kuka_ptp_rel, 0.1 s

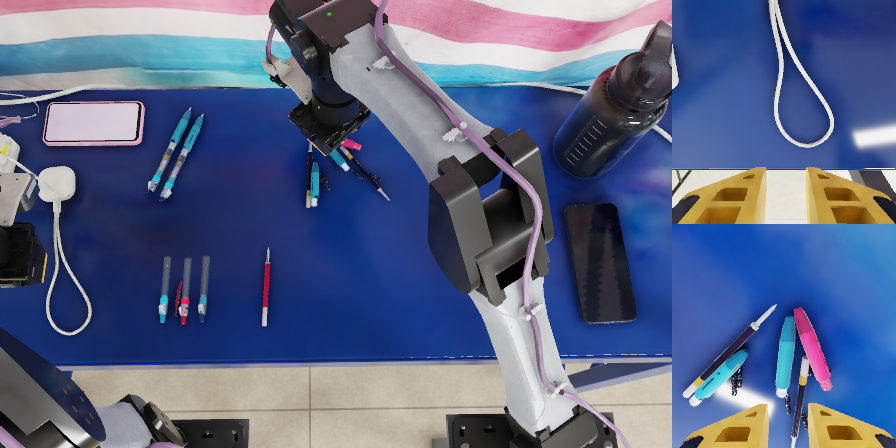R joints 32 135 122 -75 1 -12, 401 12 65, 4 1 -100, 69 -72 2, 16. L joints 37 88 67 -70 0 38, 205 384 109, -1 0 -100, -1 -100 0, 16. Camera 1 25 847, 33 -2 -94, -2 -100 1

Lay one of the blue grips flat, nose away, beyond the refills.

R: PTP_REL {A1 -0.06, A2 0.09, A3 -0.46, A4 0.43, A5 -0.02, A6 -0.17}
R: GRIP(14.6)
L: GRIP(15.3)
